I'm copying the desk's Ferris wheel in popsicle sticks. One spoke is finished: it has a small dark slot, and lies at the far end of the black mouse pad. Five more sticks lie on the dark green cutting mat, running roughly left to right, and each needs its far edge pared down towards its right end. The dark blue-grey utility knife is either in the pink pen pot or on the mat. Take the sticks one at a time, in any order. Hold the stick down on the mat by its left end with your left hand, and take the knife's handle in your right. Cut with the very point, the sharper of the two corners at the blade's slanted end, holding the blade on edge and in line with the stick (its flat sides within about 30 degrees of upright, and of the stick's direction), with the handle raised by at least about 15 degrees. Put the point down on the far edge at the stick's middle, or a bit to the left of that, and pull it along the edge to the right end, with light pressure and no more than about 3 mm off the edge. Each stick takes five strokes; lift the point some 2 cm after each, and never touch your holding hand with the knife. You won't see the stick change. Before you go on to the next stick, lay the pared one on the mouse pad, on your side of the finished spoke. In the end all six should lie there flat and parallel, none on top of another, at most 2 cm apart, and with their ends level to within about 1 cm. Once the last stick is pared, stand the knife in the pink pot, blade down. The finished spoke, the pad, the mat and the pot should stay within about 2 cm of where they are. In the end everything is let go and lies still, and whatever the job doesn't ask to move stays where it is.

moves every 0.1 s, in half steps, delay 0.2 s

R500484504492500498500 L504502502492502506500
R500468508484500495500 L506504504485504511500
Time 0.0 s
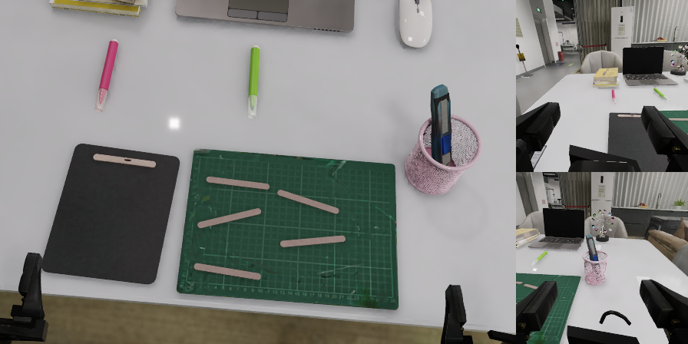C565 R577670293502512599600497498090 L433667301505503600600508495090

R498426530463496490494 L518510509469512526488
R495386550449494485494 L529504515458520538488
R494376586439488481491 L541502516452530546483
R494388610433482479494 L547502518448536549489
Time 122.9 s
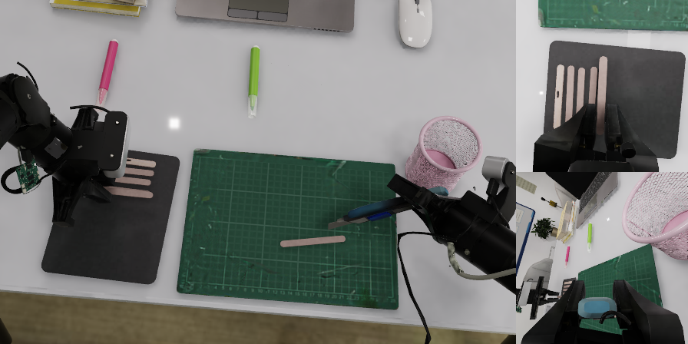C565 R557685330444543571559580498029 L457704337533594498491501400008

R500498506 L492516490494498498493
R500498504 L495516490492498498493
L496514492492500498493
L496512492492500500493
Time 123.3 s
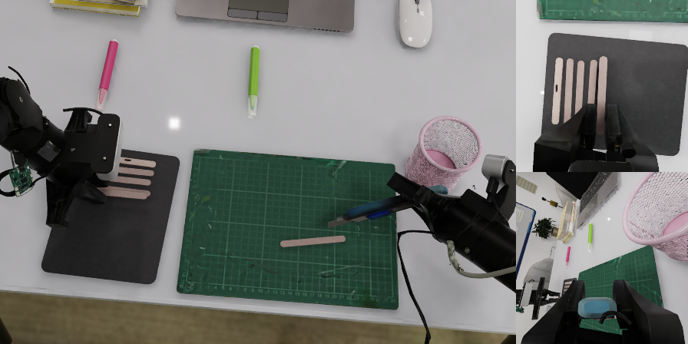C565 R557685331444543571559581498029 L455705336534594498492501400008

L496512492492500500493
L496510492494500500493
L496506494
L498504494
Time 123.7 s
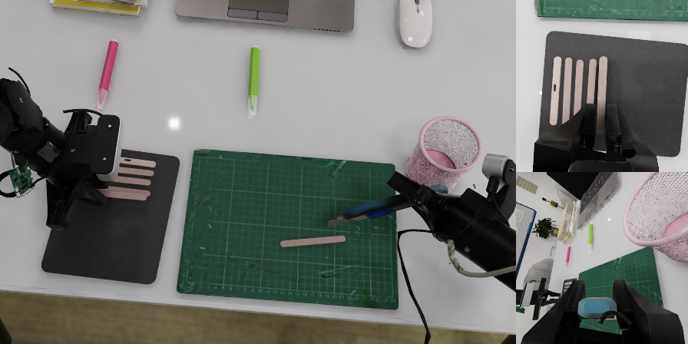C565 R557685331444543571559581498029 L455706336534594497492500400008

L500502494
hold
hold
hold
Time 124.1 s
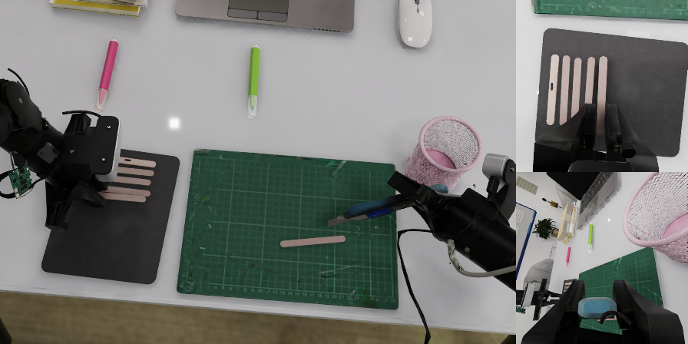C565 R557685331444543571559581498029 L455707336534594496492499400008

hold
L502504500
L502508502500504500493
L502514504
L504518504
L502514506
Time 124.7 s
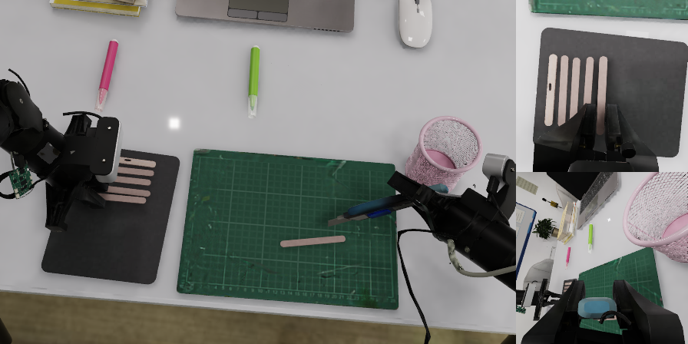C565 R557685331444543571559581498029 L455707335534594495491498400008

L502512508
L502508508
L502504506
L504502506
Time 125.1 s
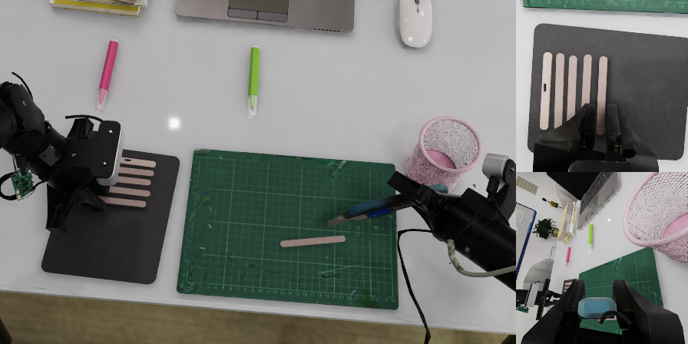C565 R557685331444543571559581498029 L455710335534594494490497401008

L504502506
L504502506
L502502504
hold
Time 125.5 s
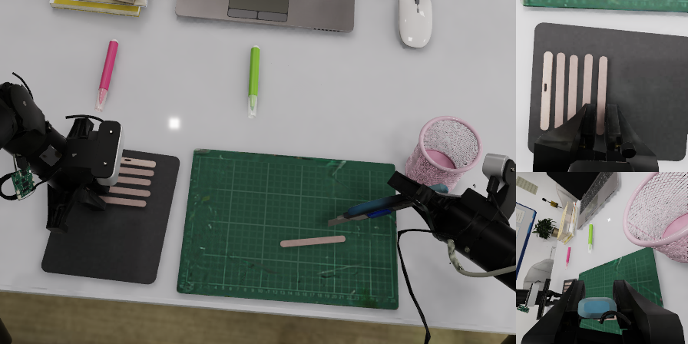C565 R557685331444543571559581498029 L455710336534594495490498400008

hold
hold
L502500500502502500514
L502500500502502500510
L502500500500502500506
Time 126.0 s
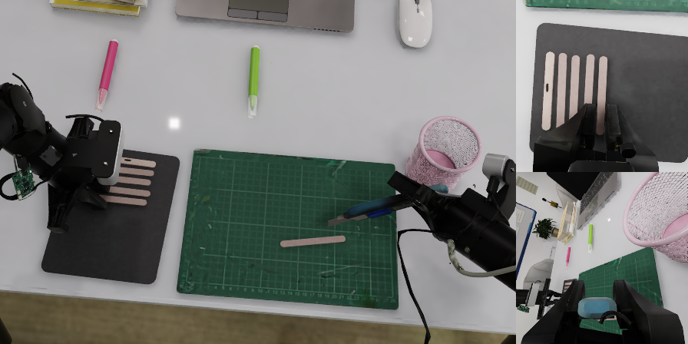C565 R557685331444543571559581498029 L455710336534594495491498400009

hold
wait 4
L500494502
L500488500
L522468495
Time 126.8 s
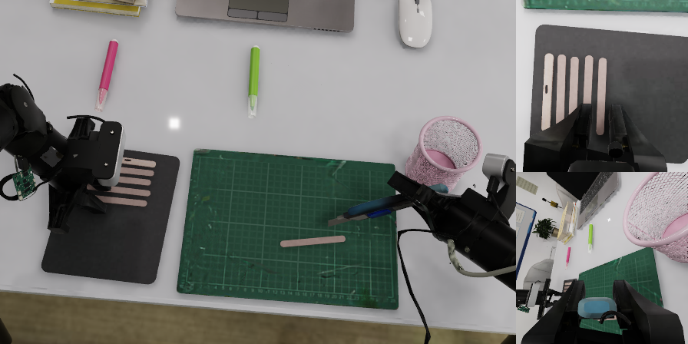C565 R557685331444543571559581498029 L455710336534594495490499401017

L545450488
L589448475500498500500
L619454468
L636468463502498498493
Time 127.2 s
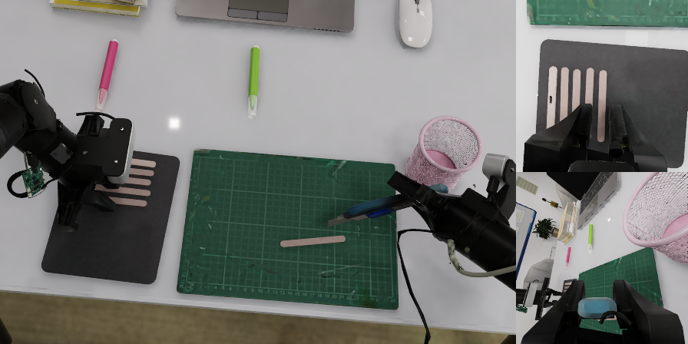C565 R557685331444543571559581498029 L460707336534594495489499401017

L640474467504496498493
L641476473506494498494
L645474477506492496500
L645478477506492498500
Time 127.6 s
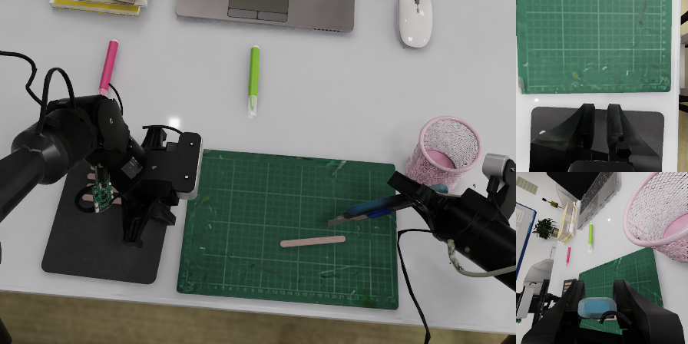C565 R557685331444543571559581498029 L483703328533594494488498401010

L643484479506494498500
L633490481506494498493
L623494486506494496493
L590504495508494496500
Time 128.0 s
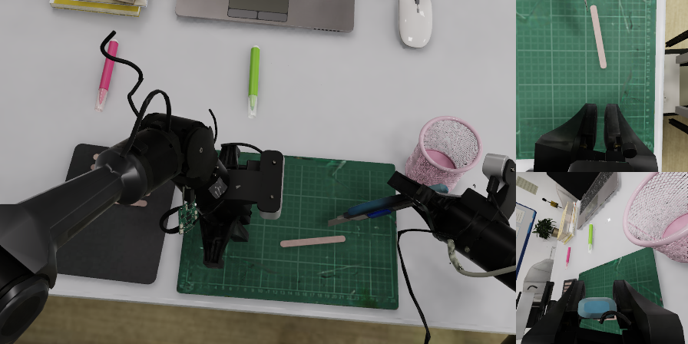C565 R557685331444543571559581498029 L508702322533594493489497401004

L562508505508494496500
L537502512510494495500
L525494517510496495500
L517484519510496493500
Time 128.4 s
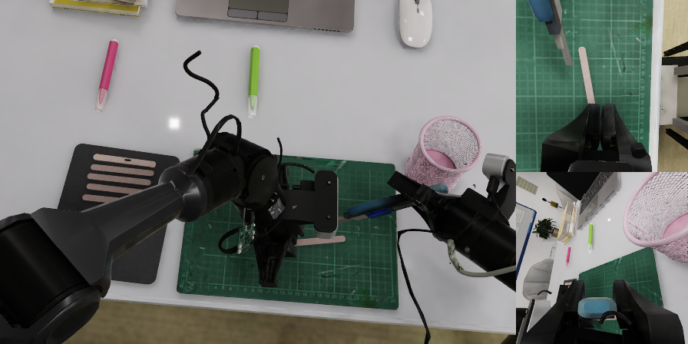C565 R557685331444543571559581498029 L521707318532594493490496401000

L513478521510498493500
L509476522510498493500
L509474520510498493500
L507474518510498493500
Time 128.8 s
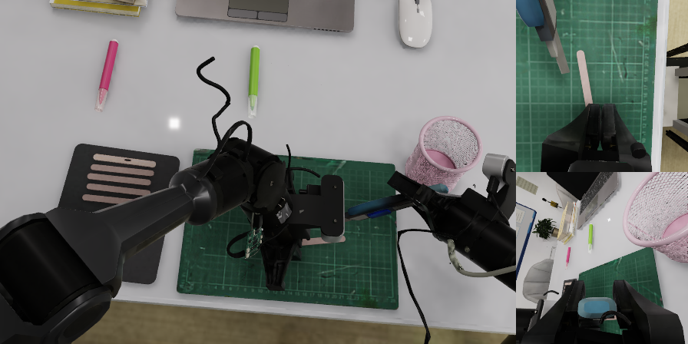C565 R557685331444543571559581498029 L523708317531595493490496401000

L507474520510498493500
L507476518510498493500
L505480514508498496500
L503484510504498498500
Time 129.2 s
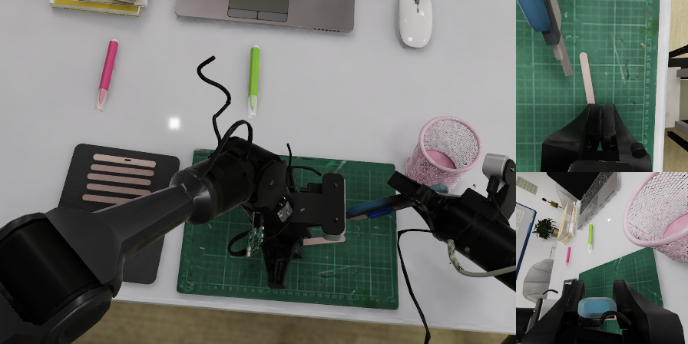C565 R557685331444543571559581498029 L524708318532594494490497401000

L500492504
hold
hold
hold
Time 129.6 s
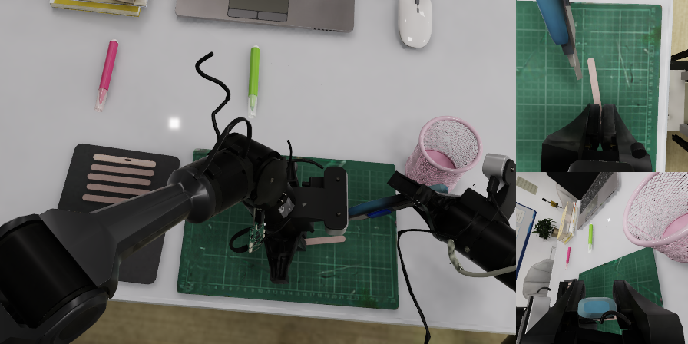C565 R557685331444543571559581498029 L524706320534594497491500400000

hold
R498502500 L500504502
R498502500 L502506504
R494508500498498500490 L502508504
R490512503496496500490 L500512500
R486518503494494500490 L498522498
R484520507492494500490 L496530496496500504500
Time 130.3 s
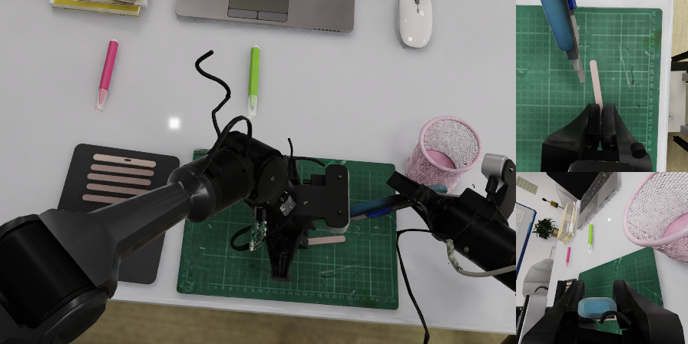C565 R556686331444543571559581498029 L525705320535594498491501400000

R484522507492494502490 L496534496494500506500
R486522505492494502490 L496534496494500506500
R488520505492496500490 L496532496494500506500
R488516505494496500490 L496528496496500504500
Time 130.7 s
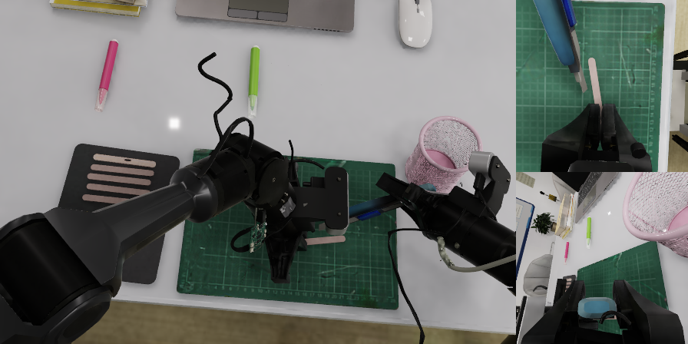C565 R553689332441545567558581497029 L525707320533594497491499400000

R492512502 L496526496
R494512502 L496524496496500504500
R498508502 L492538492492500506500
R500504502498500498490 L485550489490500508500
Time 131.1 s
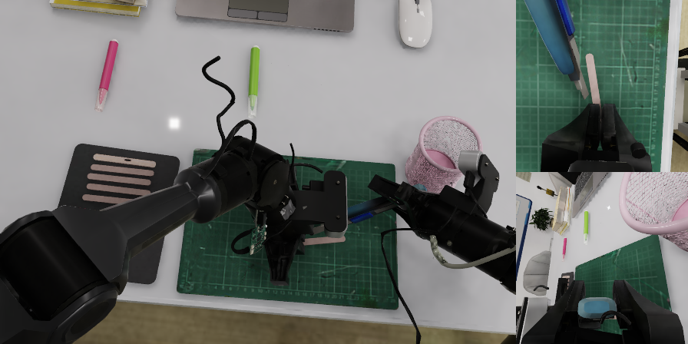C565 R551692332439546564557582495029 L524710320532595495491498400000

L483556485489500511500
L481564481487500513500
L481562483489500513500
L481562483489500513500
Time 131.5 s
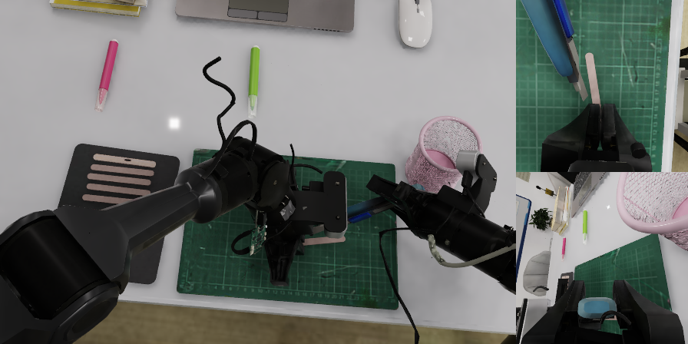C565 R551693333439547564557582495029 L524710320532595495491498400000

L481562483489500513500
L481562483489500513500
L481562483489500513500
L481562483489500513500
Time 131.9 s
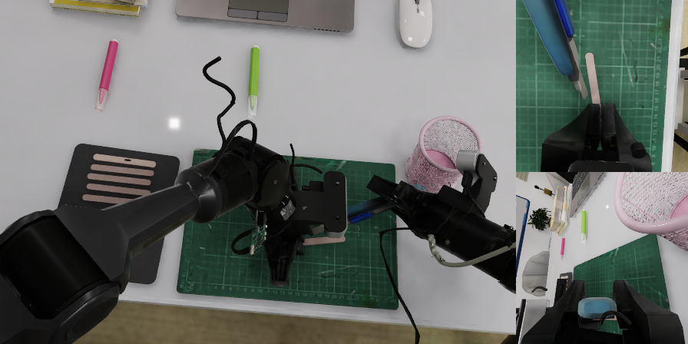C565 R552693333439548564558581494029 L524710320532595495491498400000

L481562483489500513500
L479562483489500513500
R498498500502498500490 L479562483489500513500
R494502502 L481562483489500513500
R494502500 L481562483489500513500
R496500500 L481562483489500513500
R500508502498500502490 L481562483489500513500
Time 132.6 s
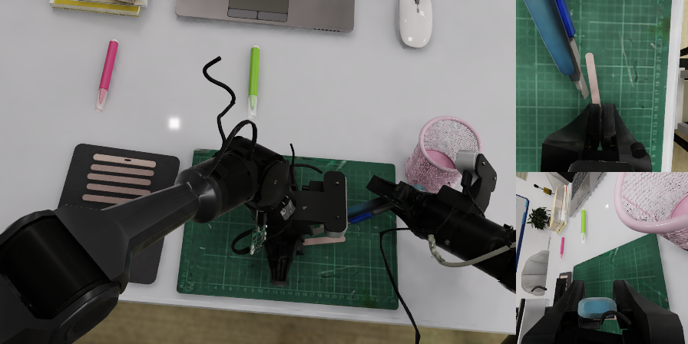C565 R551693333439548563558581495029 L524710320532595495492498400000

R502514504496500502490 L479562483489500513500
R504514500494500502490 L479562483489500513500
R506514494494502502490 L481562483489500513500
R513512487494506502490 L481562483489500513500
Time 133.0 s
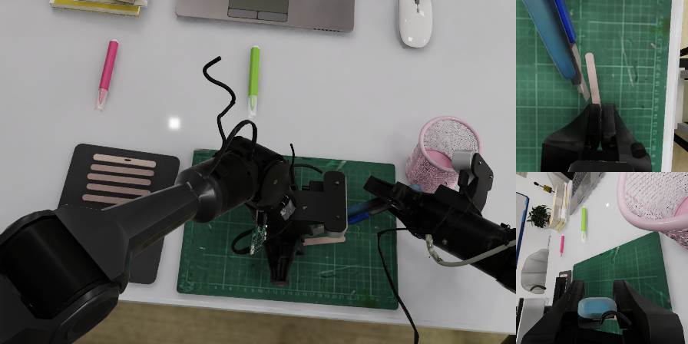C565 R551694333439548563558581495029 L524710320532595495492497400000

R523514483494510502490 L481562483489500513500
R539514480492516502490 L481562483489500513500
R551514479492520502490 L479562483489500513500
R559514481494522502490 L479562483489500513500
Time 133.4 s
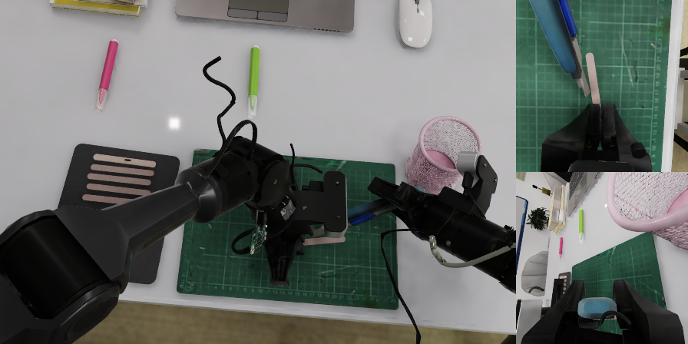C565 R553694332440548564557582492029 L524710320532595495492497400000

R561514481494522500490 L479562483489500513500
R559512483494522500490 L481562483489500513500
R559512485496522500490 L481562483489500513500
R537488488504514498490 L481562483489500513500
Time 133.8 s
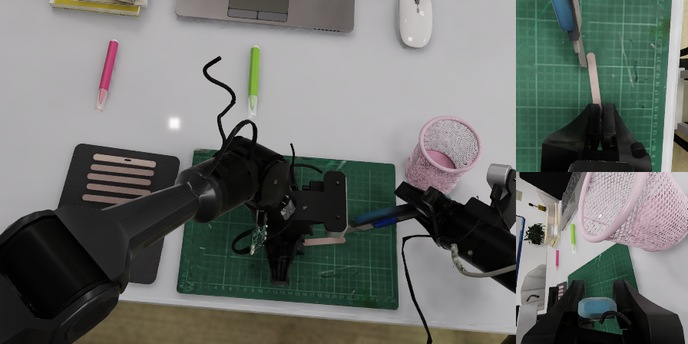C565 R562695331448549570554582483029 L524710320532595495492497400000

R517466489512506493490 L479562483489500513500
R478446491520492491490 L479562483489500513500
R447438489524482491490 L481562483489500513500
R420468496514472495490 L481562483489500513500
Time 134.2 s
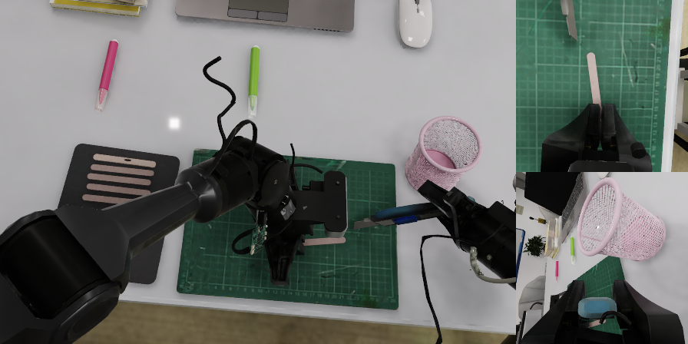C565 R568690330454547576555582483029 L524710320532595495492497400000

R408498505502466498490 L481560483489500513500
R429528514492472502490 L479562483489500513500
R453548518486482505490 L479562483489500513500
R477550513484492505490 L481562483489500513500
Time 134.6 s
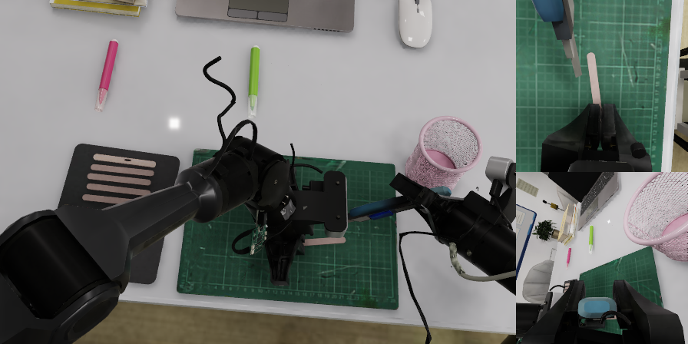C565 R555684330443542571559580499029 L524710320532595495492497400000

R486540509488496503490 L481562483489502513500
R494526508492498502490 L481562483489500513500
R498522506494500502490 L479562483489500513500
R500516504 L479562483489500513500
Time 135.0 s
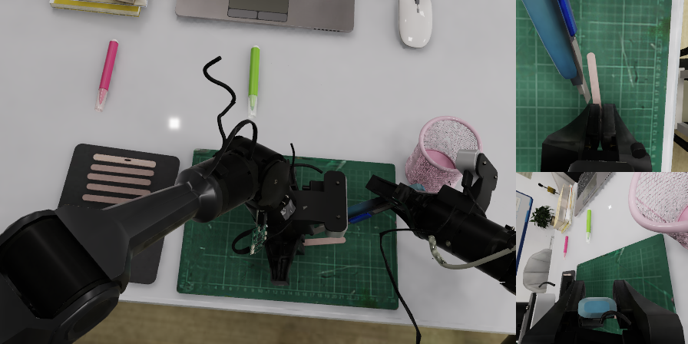C565 R550691332438546564558581498029 L524710320531595495492497400000

R500510502 L481562483489500513500
R500506502 L481562483489500513500
R500504502 L481562483489500513500
R500506502 L479562483489500513500
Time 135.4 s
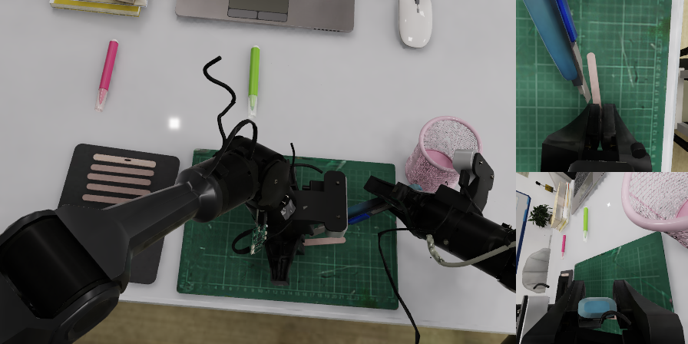C565 R550693333438547563558581496029 L524710320531595495492497400000

R500506502 L479562483489500513500
R500504502 L481562483489500513500
L481562483489502513500
L481562483489500513500
L481562483489500513500
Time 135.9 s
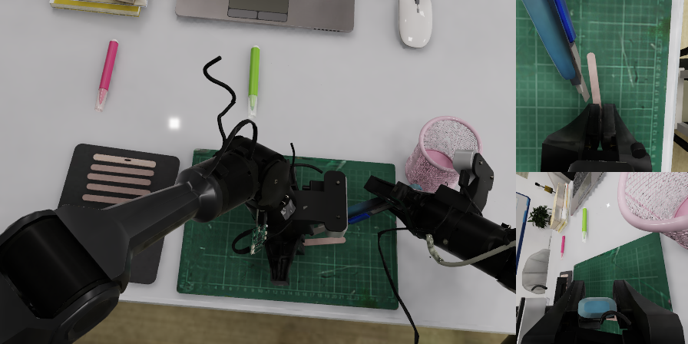C565 R551693333438547563558581495029 L524710320531595495492497400000

L479562483489500513500
R500506500498500500490 L479562483489500513500
R502512502496500500490 L479562483489500513500
R504512498494500500490 L481562483489500513500
R504510494 L481560483489500513500
R513510487494506500490 L481562481489500513500
R523512481494508500490 L479562483489500513500
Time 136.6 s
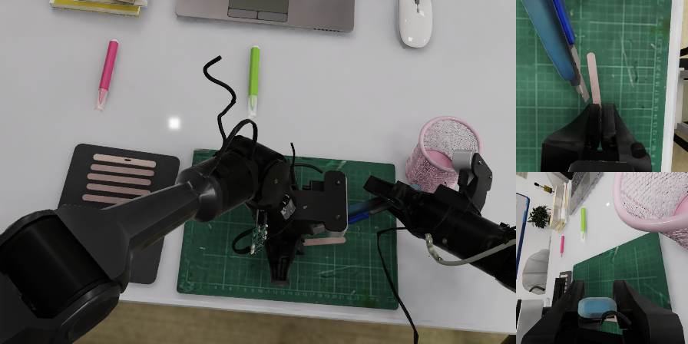C565 R551694333438548563557582494029 L524710320531595495492497400000

R541512478492514500490 L479562483489500513500
R553512479492520498490 L479562483489500513500
R561512481494522498490 L481562483489500513500
R563512481494522498490 L481562483489502513500
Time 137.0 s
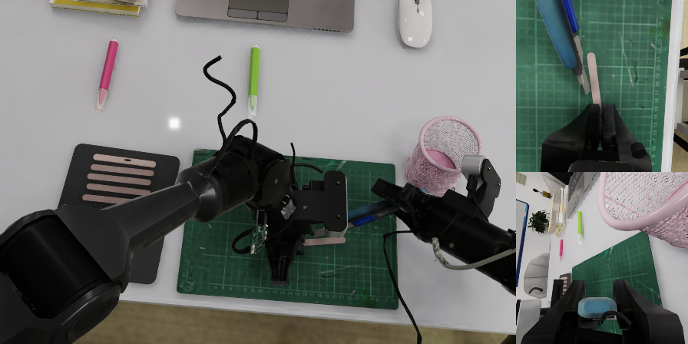C565 R554695332441548565555583490029 L524710320531595495492497400000

R565510483494524498490 L479562483489500513500
R563510483494522496490 L479562483491500512500
R541486484504514494490 L481562483491500512500
R519464487512506491490 L481562483489500513500
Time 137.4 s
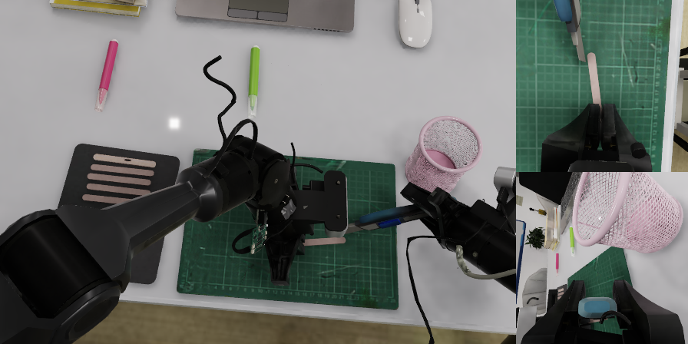C565 R564695331449549571553583481029 L524710320531595494492497400000

R477444487519492489490 L479562483489500513500
R445434489523482489490 L479562483491500512500
R420464496514470493490 L479562483491500512500
R410496505502466496490 L479562483489500513500
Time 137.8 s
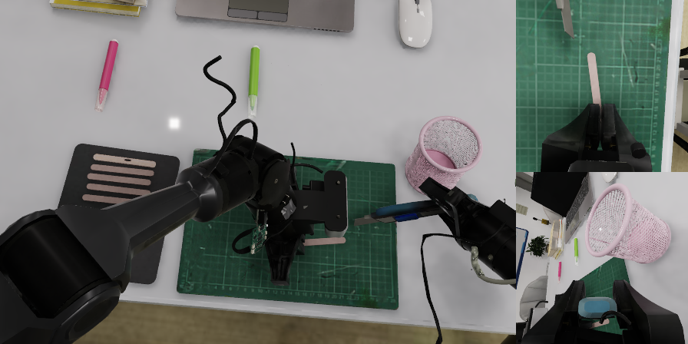C565 R566688330453544576556582487029 L524710320531595494492497400000

R431526514492474500490 L479562485491500512500
R453544516486482501490 L479562485491500512500
R477546513486490501490 L479562483489500513500
R491538510488496501490 L479562485491500512500
